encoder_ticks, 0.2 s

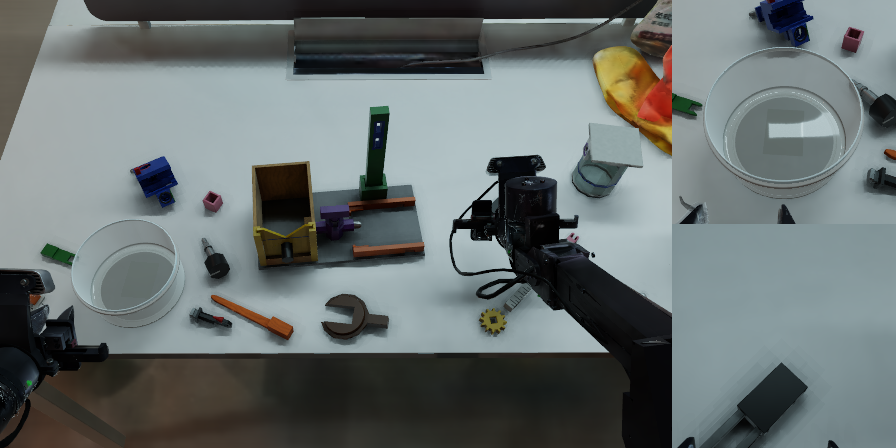R joints 10 107 66 2 10 5, 506 -230 69, 76 -2 -65, 2 -100 6, 47. L joints 14 35 42 -41 9 7, 240 338 205, 82 5 -58, 6 -100 0, 25. Camera -4 -5 852, 51 4 -86, 6 -100 0
2164,3268,2799,2075,2166,2101,47,2206,2445,2523,1586,2146,2124,25

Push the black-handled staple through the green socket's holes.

2111,3261,2825,2026,2028,1970,48,2206,2445,2523,1586,2146,2124,25
